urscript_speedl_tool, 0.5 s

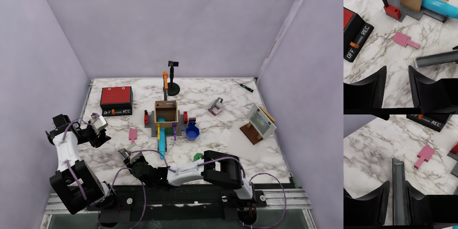R -178 855 327, -65 27 71, 74 0 68, 29. L -292 796 422, 65 51 56, 59 13 -80, 41. Camera 954, 1 83 56, 100 -2 0

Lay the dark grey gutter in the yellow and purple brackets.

speedl(in_tool([-0.035, 0.002, 0.013, 0.00, -0.03, -0.02]), a=5) # right
rq_move(171) # right
speedl(in_tool([0.001, 0.000, -0.001, 0.01, 0.00, 0.01]), a=5) # left
rq_move(133) # left
